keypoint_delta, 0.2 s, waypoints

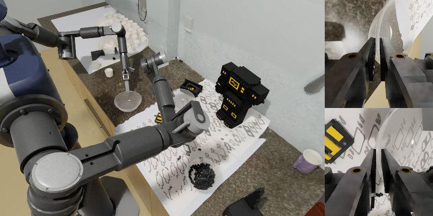R 48 834 780, 34 91 23, 76 -41 51, 7. L -200 869 927, 11 69 -71, 11 -72 -68, 6. Camera 933, 0 74 67, 100 0 0

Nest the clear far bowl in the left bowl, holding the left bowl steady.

R501497500502498502495502498 L500500500500503503500497497
